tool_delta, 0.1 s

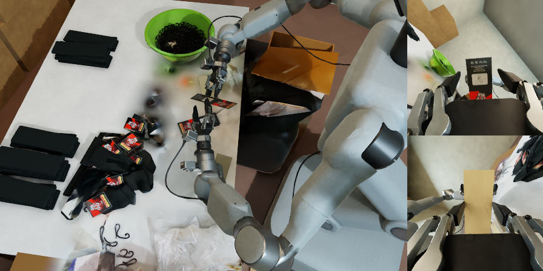R 38 927 707, -23 15 -96, -48 84 25, 63. L 1 917 678, -6 -30 95, 47 -85 -24, 82. Camera 1192, 1 86 51, 100 -1 0

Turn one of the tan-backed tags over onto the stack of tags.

R500500500500500500495 L498501507499503500499
